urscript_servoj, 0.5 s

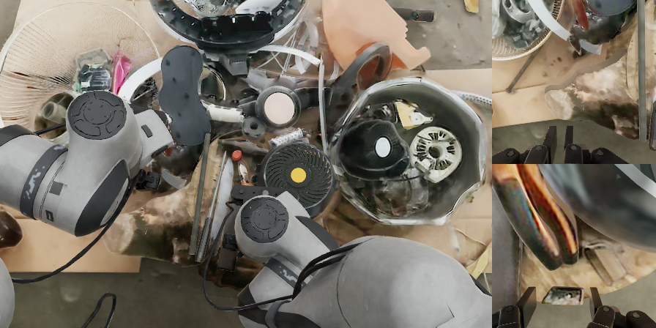R joints 15 17 21 -149 -21 164 53, 326 -29 9, 0 -1 -100, 3 -100 0, 55. L joints 1 -12 -15 -151 4 137 -13, 397 225 162, -2 11 -99, -9 -99 -11, 13. Camera 196 -17 1104, 27 3 -96, 11 -99 0
servoj([0.2580, 0.2888, 0.3682, -2.6086, -0.3652, 2.8577, 0.9219]) # right
rq_move(95) # right
servoj([0.0206, -0.2055, -0.2692, -2.6341, 0.0720, 2.3842, -0.2230]) # left
rq_move(218) # left

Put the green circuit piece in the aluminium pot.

servoj([0.2597, 0.2862, 0.3670, -2.6116, -0.3628, 2.8589, 0.9266]) # right
rq_move(255) # right
